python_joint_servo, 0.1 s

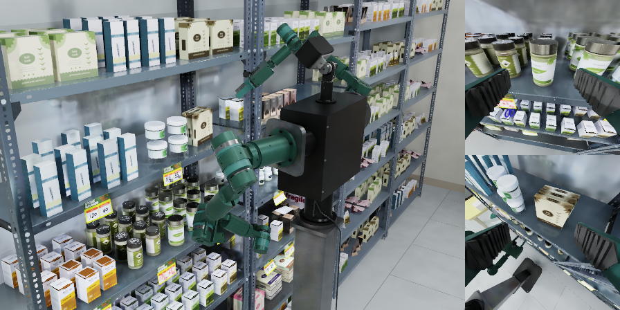R joints 26 59 22 -109 82 90 62, 394 -135 607, 59 45 -67, 58 -81 -3, 80. L joints 44 96 36 -69 5 109 -137, 402 133 96, 96 13 -25, 13 -99 0, 80. Camera -710 1447 1041, 55 -76 -34, -81 -58 0
right.servo_j([0.449, 1.038, 0.391, -1.906, 1.425, 1.579, 1.077])
right.gripper.move(0.080)
left.servo_j([0.773, 1.683, 0.631, -1.204, 0.086, 1.897, -2.399])
left.gripper.move(0.080)

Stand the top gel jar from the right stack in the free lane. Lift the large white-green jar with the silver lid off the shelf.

right.servo_j([0.433, 1.239, 0.219, -1.793, 1.240, 1.399, 1.187])
